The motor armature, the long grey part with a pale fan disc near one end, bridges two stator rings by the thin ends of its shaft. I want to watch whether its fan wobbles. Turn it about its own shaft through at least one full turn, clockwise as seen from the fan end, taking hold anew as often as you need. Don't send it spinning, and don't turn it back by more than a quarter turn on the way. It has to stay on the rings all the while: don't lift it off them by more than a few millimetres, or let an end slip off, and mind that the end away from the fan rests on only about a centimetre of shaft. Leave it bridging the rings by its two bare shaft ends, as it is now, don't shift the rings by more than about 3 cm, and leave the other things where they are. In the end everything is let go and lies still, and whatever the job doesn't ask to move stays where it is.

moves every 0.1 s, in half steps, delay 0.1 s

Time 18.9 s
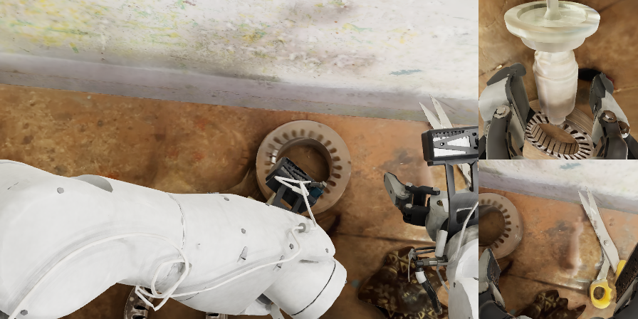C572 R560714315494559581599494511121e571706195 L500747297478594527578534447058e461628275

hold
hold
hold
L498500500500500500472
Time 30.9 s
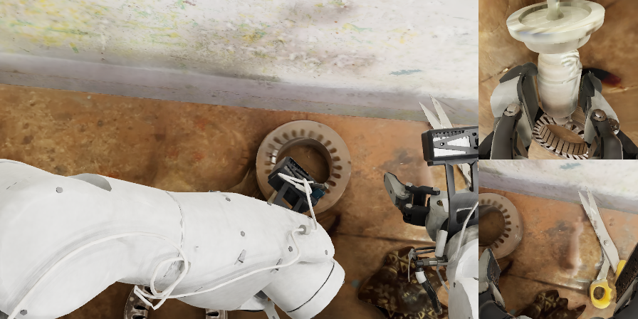C572 R560714315494559581599494511121e571706195 L499747297479594526574533442038e458628276

L502500498483502477490
L502500498477504473490
L502500498477504471490
L502500498477502469490
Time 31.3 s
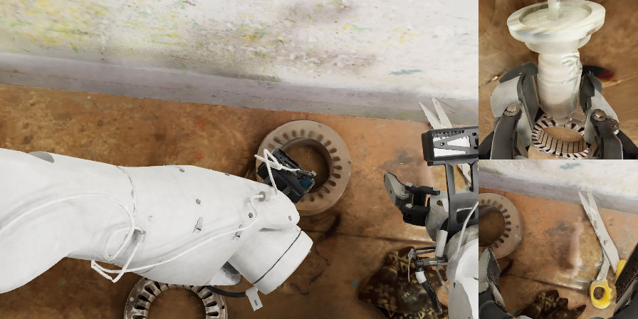C572 R560714315494559581599494511121e571706195 L500747297497599513577510437038e447627279

L500500498477502469490
L500500500477502471490
L500500500477502471490
L500500502477502471490
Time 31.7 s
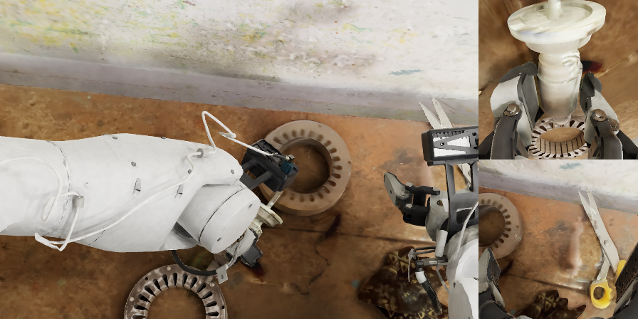C572 R560714315494559581599494511121e571706195 L500747296519598495574482435038e435629281

L500500502477500471490
L500500504479500469490
L502498504479500469490
L500498504477502471490
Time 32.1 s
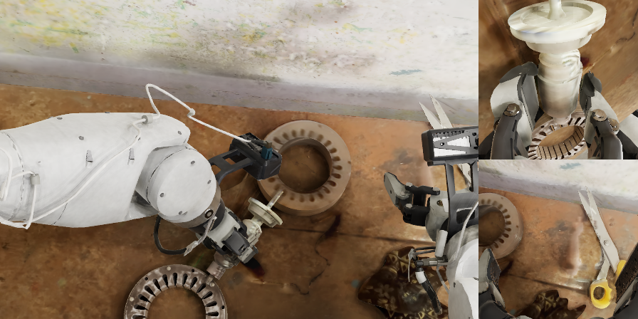C572 R560714315494559581599494511121e571706195 L500746296540589479566456439038e426636281

L502498504477502471490
L504500506477500469490
L504500506481500475490
L502500506487498483490
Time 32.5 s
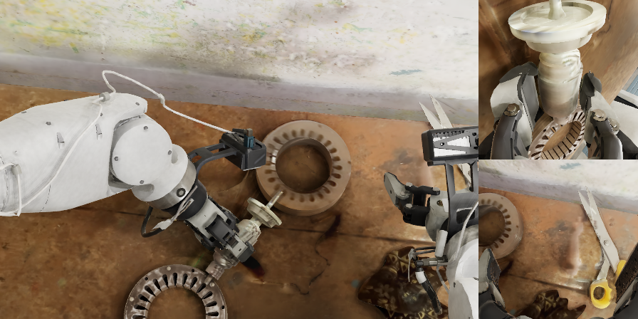C572 R560714315494559581599494511121e571706195 L500746296556575464553434447038e423644279

L502500506494498492516
L502500504498498498516
L502498502500500500512
L504498500
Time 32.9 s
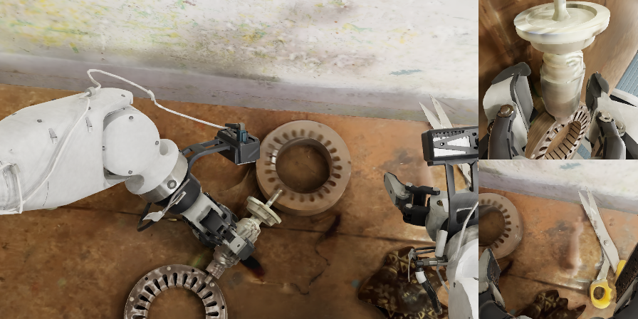C572 R560714315494559581599494511121e571706195 L500746296558572462552431449052e423648279

L504498500
L504498500
hold
L500500500511498512500
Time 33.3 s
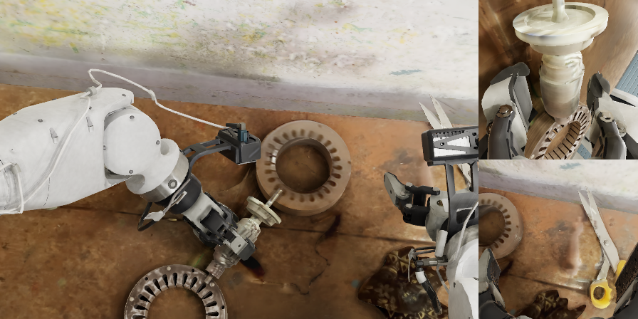C572 R560714315494559581599494511121e571706195 L501746296558572462551431449053e423646279

L498502500519496525500
L496496498523498529506
L496496500523498529506
L498496498523500531500
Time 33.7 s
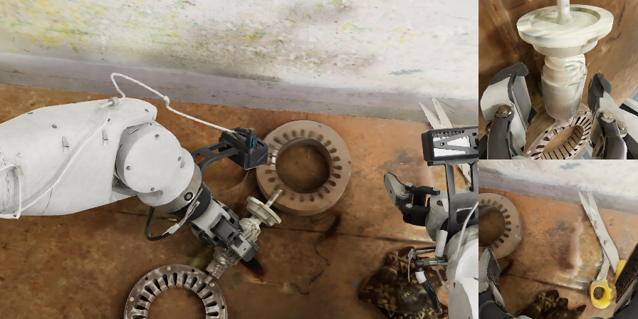C572 R560714315494559581599494511121e571706195 L500747297544587476565451442058e425638280

L498498498523500531500
L500496498523498529500
L498498500523498531500
L498498500523498531500
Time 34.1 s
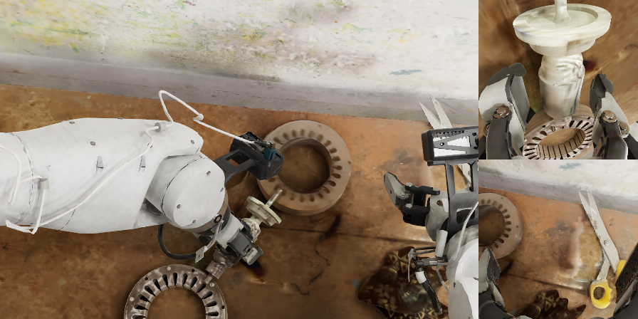C572 R560714315494559581599494511121e571706195 L500747297523597493575477438058e432631281

L500498500523496529500
L498498498521496529500
L498498498521498529500
L498498500523498531500
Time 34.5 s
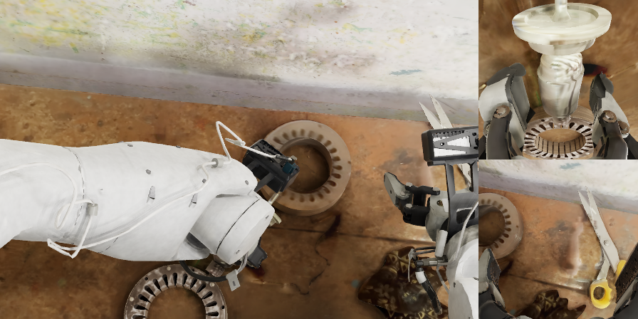C572 R560714315494559581599494511121e571706195 L499747297502600509579504439058e444628280

L498498500523496531500
L500498502523496529500
L500498504525496529500
L500500502515498517500
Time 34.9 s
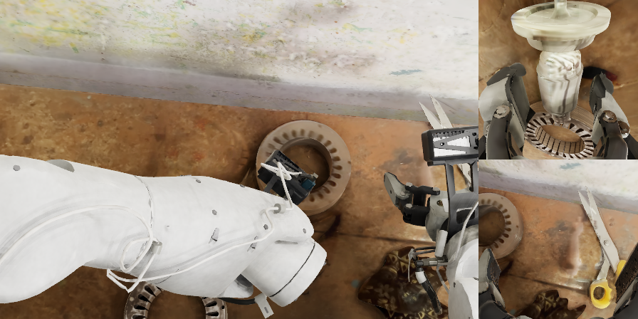C572 R560714315494559581599494511121e571706195 L499746298480594526578532446058e455628277

L502502498502500506500
L496500504
hold
hold
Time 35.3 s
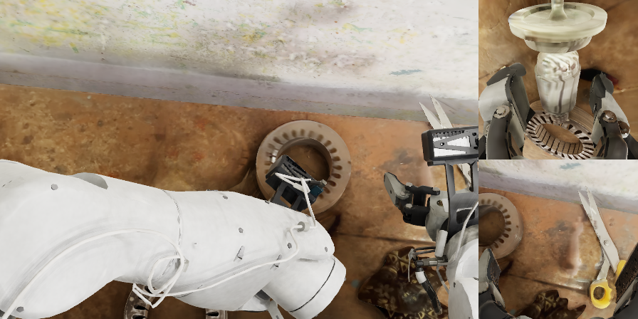C572 R560714315494559581599494511121e571706195 L499747297478594527577534446058e460629276

hold
L498500500500500500472
L498500500500500500472
L498500500500500500482
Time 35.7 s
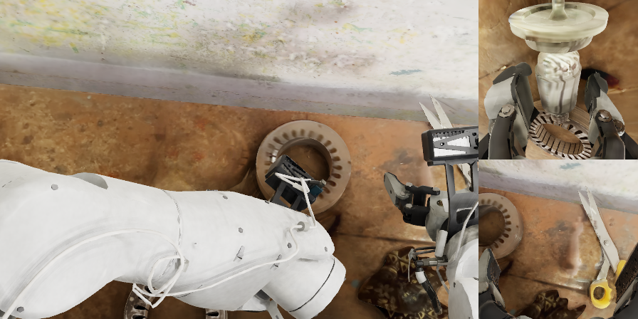C572 R560714315494559581599494511121e571706195 L499747297477594527577534446038e459629276

L500500500500500500493
L500500500500500500493
L500500500500500500493
L500500500496502494490
L500500500491502486490
L500500500483502477490
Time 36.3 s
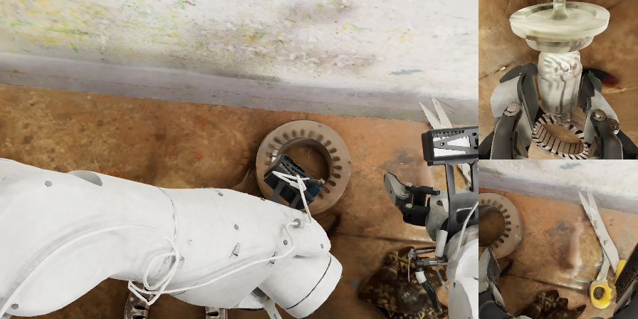C572 R560714315494559581599494511121e571706195 L499747297482595524578529444038e456628277

L502500500479502473490
L502500500477502471490
L502500500477504469490
L500500500479502469490
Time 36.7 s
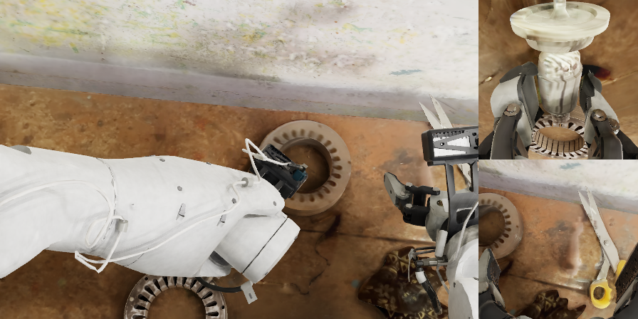C572 R560714315494559581599494511121e571706195 L500747297503600508579502439038e443628280

L500500500479502471490
L502500500477502471490
L502500502477502471490
L502500504479502469490
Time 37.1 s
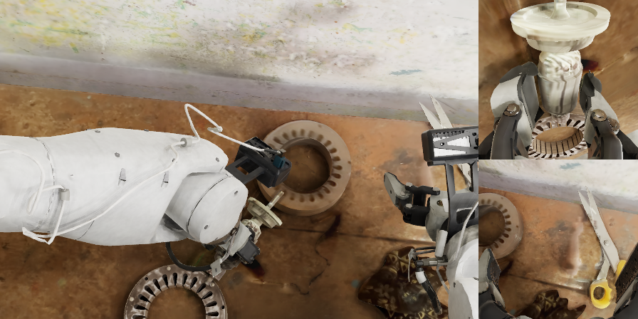C572 R560714315494559581599494511121e571706195 L500747296524597491575475439038e432631281

L502500504479502469490
L500500506477500471490
L502500506477500471490
L502500506483500475490
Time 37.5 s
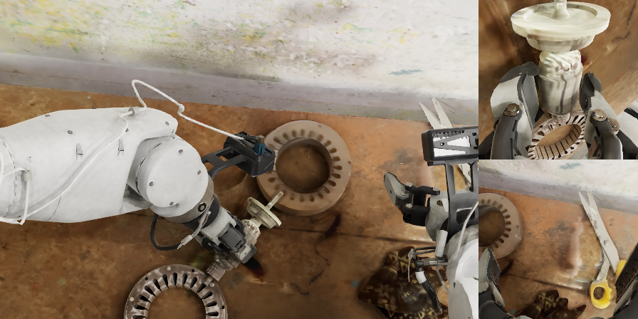C572 R560714315494559581599494511121e571706195 L500746296544586474566450444038e425637280

L502500506487500483490
L502500504494500490490
L502500504
hold
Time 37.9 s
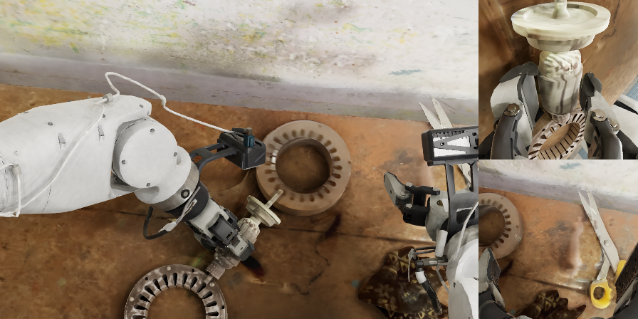C572 R560714315494559581599494511121e571706195 L500746296550581469561441447038e423642280

hold
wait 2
L502500502500498500520
L500500502500498500520
L500500500500500500514
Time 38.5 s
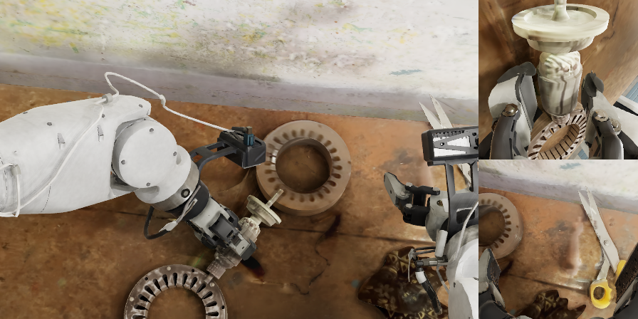C572 R560714315494559581599494511121e571706195 L501746297551580470561441447054e423642280

hold
hold
hold
hold
L484474511500500502514
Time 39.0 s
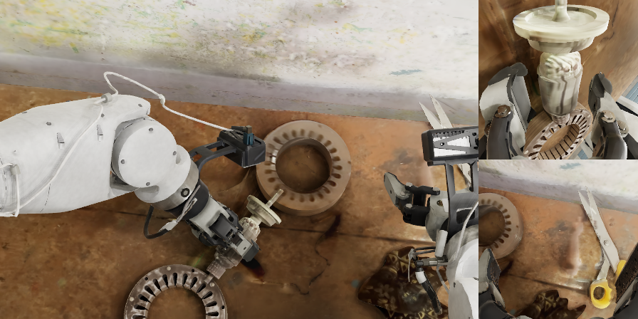C572 R560714315494559581599494511121e571706195 L501746297551580470561441447056e422640280

L469446523502498502514
L466428542508494502519
L472424543512494501512
L484418543516492501517
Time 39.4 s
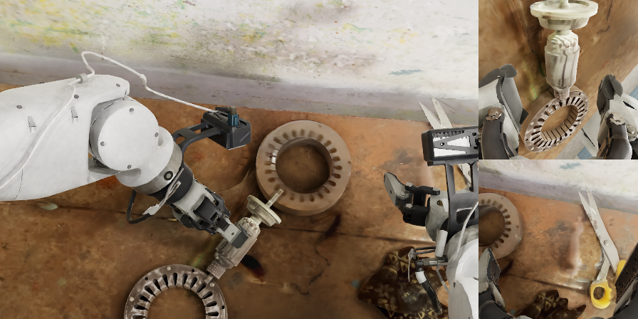C572 R560714315494559581599494511121e571706195 L494735302550582474564444447079e417633279

L490416544520490503512
L497446526514496501507
L500478510
hold
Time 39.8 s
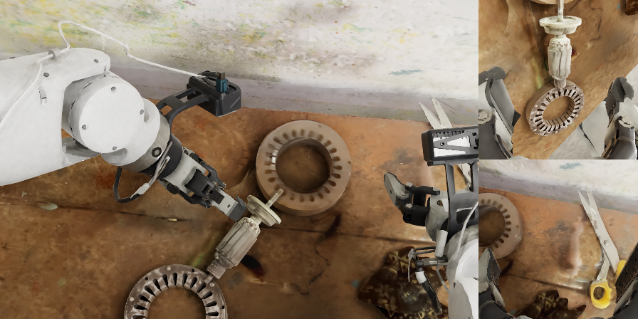C572 R560714315494559581599494511121e571706195 L493724308550585484566450445090e412624278

hold
hold
hold
hold
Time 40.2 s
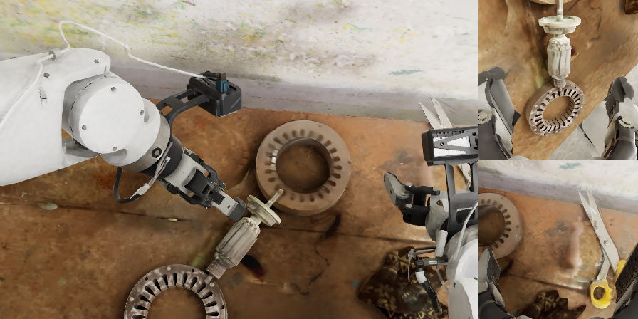C572 R560714315494559581599494511121e571706195 L493724308550585484566450444090e412624278

hold
hold
hold
hold
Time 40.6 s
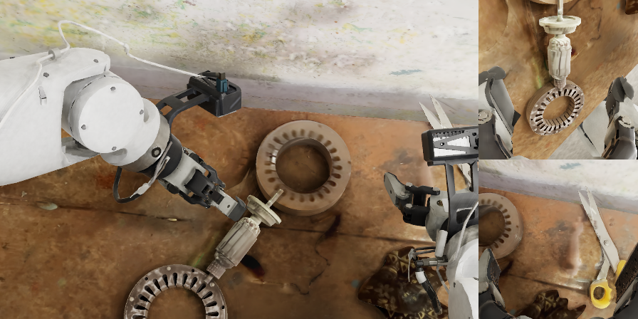C572 R560714315494559581599494511121e571706195 L493724308550585484566450444090e412624278

hold
hold
hold
hold
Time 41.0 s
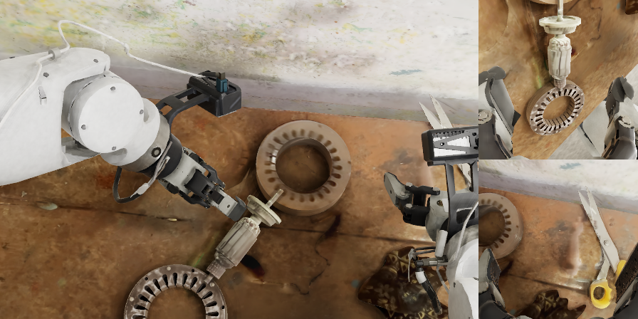C572 R560714315494559581599494511121e571706195 L493724308550585484566450444090e412624278

done
